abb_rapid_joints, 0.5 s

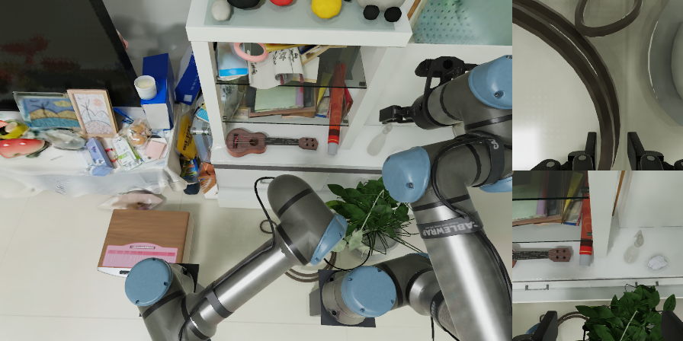R joints -73 -54 -112 -79 83 16, 371 -339 848, 47 -1 -88, -2 -100 0, 87. L joints -144 -162 -94 -6 83 -54, 242 -337 101, 0 -21 -98, 0 -98 21, 30. Camera -87 2 1426, 47 2 -88, 4 -100 0
T_ROB_R: MoveAbsJ [-73.2,-54.1,-111.5,-78.7,82.8,15.9], vmax, fine, tool0;
T_ROB_R: g_MoveTo 87.5;
T_ROB_L: MoveAbsJ [-143.8,-162.4,-93.8,-5.8,82.6,-54.4], vmax, fine, tool0;
T_ROB_L: g_MoveTo 29.9;

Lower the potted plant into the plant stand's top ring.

T_ROB_L: MoveAbsJ [-143.7,-158.3,-95.8,-7.9,82.5,-54.3], vmax, fine, tool0;
T_ROB_L: g_MoveTo 30.2;
